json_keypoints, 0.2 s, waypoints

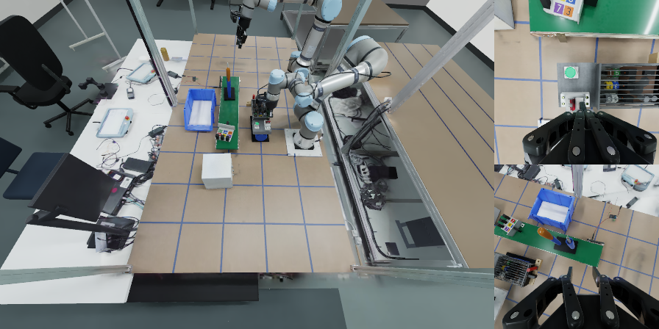R 494 -178 390, 26 10 -96, 32 -95 -1, 45. L 283 306 182, 0 0 -100, 5 -100 0, 0. Camera 461 1142 1032, -4 -49 -87, -100 0 5
{"right": {"points": [462.2, -189.9, 505.6, 483.2, -147.5, 390.6, 503.9, -209.4, 390.1]}, "left": {"points": [282.7, 305.9, 302.3, 283.8, 296.1, 182.3, 282.8, 316.0, 182.4]}}

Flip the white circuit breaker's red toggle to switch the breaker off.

{"right": {"points": [456.8, -183.8, 505.2, 471.3, -137.4, 390.7, 502.0, -194.9, 389.9]}, "left": {"points": [282.9, 310.6, 298.7, 283.7, 300.6, 178.6, 282.7, 321.0, 178.7]}}
